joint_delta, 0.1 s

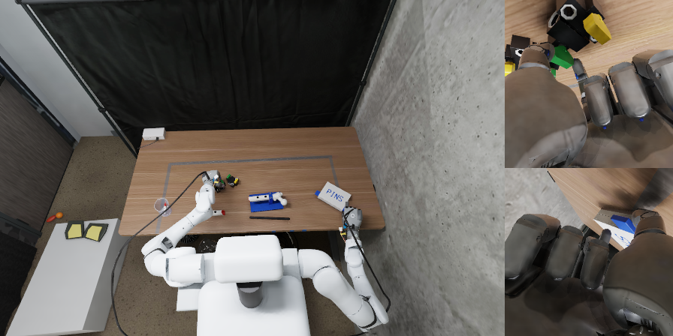R joints -99 -38 12 -96 -59 -14 -33, 387 -536 33, 56 -32 -76, -67 37 -65, 35, tips -64 -141 233, -60 -185 233, -30 -144 134, -9 -147 131, 10 -154 122. L joints 35 44 49 -111 37 48 -21, 586 160 48, 9 -18 -98, 90 44 0, 27, tips -61 149 223, -60 188 225, -30 153 127, -9 155 123, 10 161 115. Camera -190 -2 1392, 54 -2 -84, -5 -100 -1

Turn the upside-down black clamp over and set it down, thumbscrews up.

R501475521487526515547499t500500500 L501502497501492490499519t496492502i497508501
